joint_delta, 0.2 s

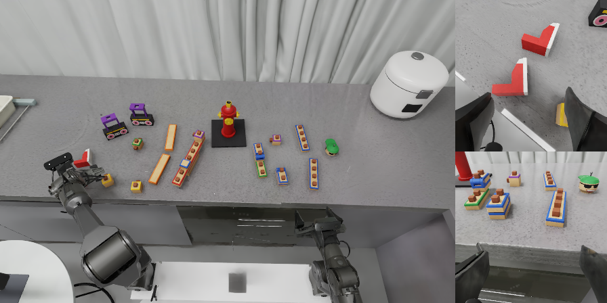R joints 8 -1 2 2 21 0, 176 -266 31, 94 14 -32, 15 -99 -2, 100. L joints 44 71 -51 -11 37 17, 251 505 86, 50 37 -78, 56 -83 -4, 80. Camera -145 11 870, 55 1 -83, 3 -100 0

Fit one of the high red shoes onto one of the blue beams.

R500500500500500500501 L551513519470468535501
